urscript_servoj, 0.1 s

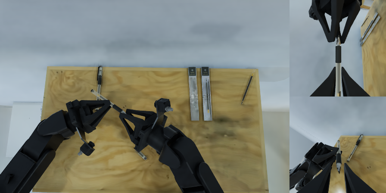R joints -11 18 28 -104 -63 -2 37, 424 -16 139, 55 79 -26, 51 -57 -64, 24. L joints 19 -24 -39 81 -45 6 37, 454 40 117, 44 -89 14, -14 -22 -96, 10. Camera 312 -73 826, 23 2 -97, 3 -100 -1
servoj([-0.1985, 0.3190, 0.4961, -1.8135, -1.1031, -0.0412, 0.6460]) # right
rq_move(195) # right
servoj([0.3305, -0.4152, -0.6763, 1.4087, -0.7781, 0.1072, 0.6390]) # left
rq_move(230) # left

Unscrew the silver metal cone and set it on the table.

servoj([-0.1981, 0.3200, 0.4948, -1.8101, -1.1057, -0.0415, 0.6497]) # right
rq_move(194) # right
rq_move(255) # left
